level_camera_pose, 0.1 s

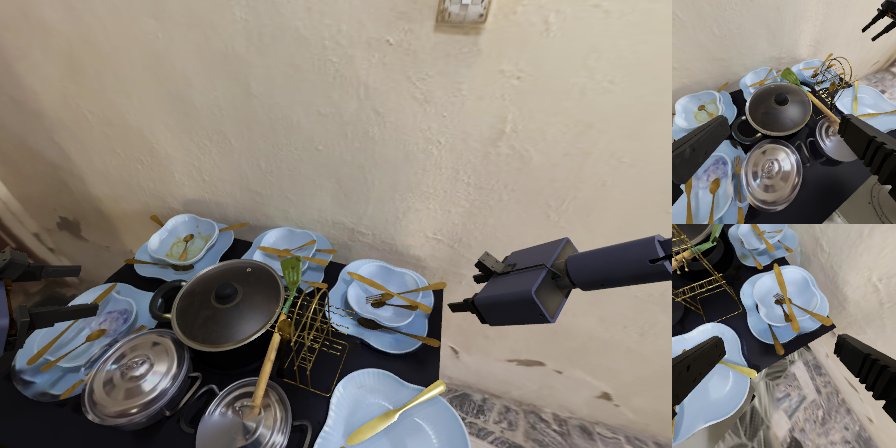R 232 407 316, -43 79 43, 72 1 69, 82. L -335 305 238, 58 57 58, 71 0 -70, 82. Base. Camera 626, 0 63 78, 100 0 0
R558602329457579543572501569082 L416576309558557558571500430082 B500500500

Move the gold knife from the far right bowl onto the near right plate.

B509497504
